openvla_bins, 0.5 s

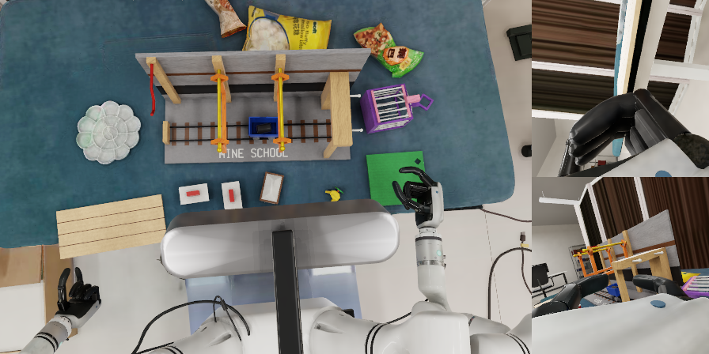R 304 1 976, -76 -62 -17, 54 -76 37, 29, tips 1 100 119, -13 126 147, -18 70 92, -34 75 80, -51 77 69. L -501 242 1094, -27 -94 20, 13 17 98, 35, tips -1 95 121, 17 127 146, 20 69 88, 37 74 78, 53 78 69. Camera 1127, 0 -15 -99

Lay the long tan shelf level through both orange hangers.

128 128 128 128 128 128 82 128 128 128 128 128 128 128 128 128 128 128 128 128 128 128 120 117 133 133 108 153 80 128 128 128 128 128 128 128 128 128 128 128 128 128 128 128
